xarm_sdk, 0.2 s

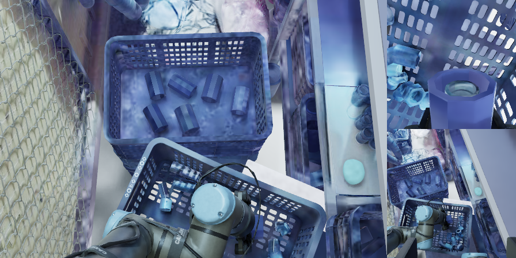R 262 -102 827, 46 -2 -89, -1 -100 2, 88. L 383 -67 43, 1 -32 -95, 97 24 -7, 57. Camera 278 42 1205, 25 7 -97, 26 -97 0
right.set_servo_cartesian([261.6, -102.4, 827.0, 178.7, -27.4, -0.2])
right.set_gripper_position(850)
left.set_servo_cartesian([383.3, -67.1, 42.5, -176.0, 18.0, 104.9])
left.set_gripper_position(555)

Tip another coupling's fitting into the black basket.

left.set_servo_cartesian([377.5, -67.8, -1.2, -175.4, 39.2, 106.3])
left.set_gripper_position(162)
